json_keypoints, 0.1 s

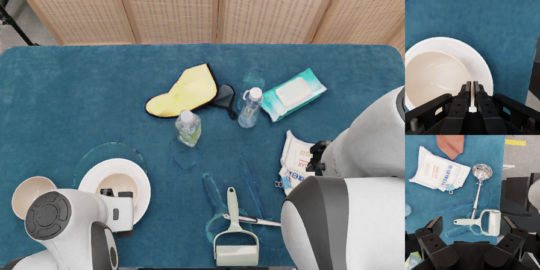R 326 -246 306, -4 -1 -100, -100 0 4, 85. L 313 187 93, 10 -2 -99, -99 -3 -10, 5. Camera 226 -34 874, 36 0 -93, -2 -100 0
{"right": {"points": [330.1, -244.5, 426.3, 378.0, -245.8, 304.4, 273.2, -245.9, 308.3]}, "left": {"points": [300.7, 188.9, 212.3, 300.7, 186.5, 91.7, 325.3, 187.4, 94.2]}}

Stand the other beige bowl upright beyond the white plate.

{"left": {"points": [301.5, 188.6, 251.6, 308.0, 188.5, 131.4, 327.8, 188.8, 134.1]}}
